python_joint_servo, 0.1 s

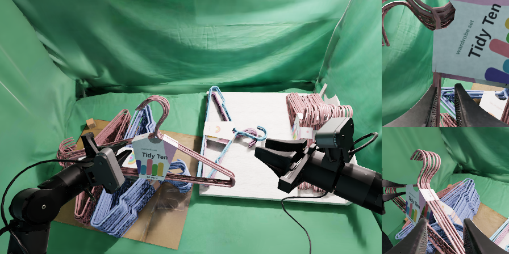R joints 15 62 -87 45 59 -17, 226 -103 479, 56 78 -29, 66 -63 -41, 32. L joints -6 57 -74 -28 55 91, 274 213 394, 75 -49 -45, -61 -25 -75, 15. Camera 2 3 910, 54 8 -84, 3 -100 -8
right.servo_j([0.256, 1.085, -1.519, 0.794, 1.026, -0.295])
right.gripper.move(0.032)
left.servo_j([-0.109, 0.995, -1.299, -0.489, 0.952, 1.588])
left.gripper.move(0.015)

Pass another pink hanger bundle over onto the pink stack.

right.servo_j([0.324, 1.122, -1.525, 0.551, 0.949, -0.115])
left.servo_j([0.018, 0.982, -1.248, -0.502, 0.905, 1.454])
left.gripper.move(0.000)
